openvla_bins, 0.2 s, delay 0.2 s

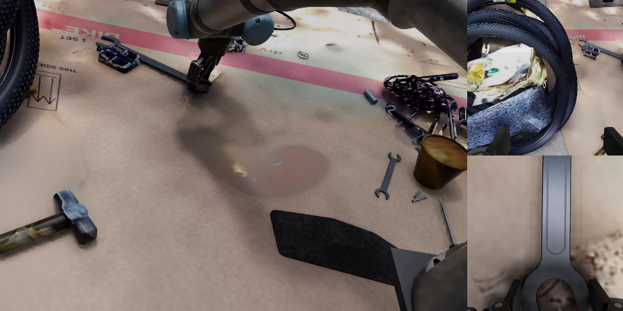R -94 -194 1232, -34 65 68, 43 -54 72, 66. L -464 -518 369, -16 32 93, 98 18 10, 87. Camera 708, 20 -73 -66

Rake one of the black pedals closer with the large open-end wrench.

128 135 121 128 127 127 75 128 128 128 128 128 128 255
